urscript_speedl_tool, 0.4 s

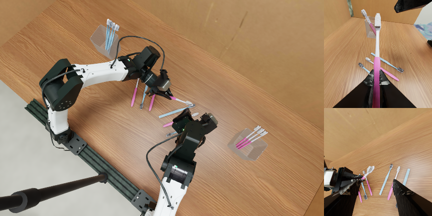R 112 716 159, 24 60 76, 63 50 -59, 53. L 39 803 262, 74 39 -55, -57 -7 -82, 11. Camera 946, 1 97 26, 100 -1 0

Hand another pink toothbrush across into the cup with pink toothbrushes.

speedl(in_tool([-0.062, -0.114, 0.014, 0.14, -0.04, 0.21]), a=5) # right
rq_move(114) # right
speedl(in_tool([0.010, 0.000, -0.062, 0.18, 0.31, -0.19]), a=5) # left
rq_move(255) # left
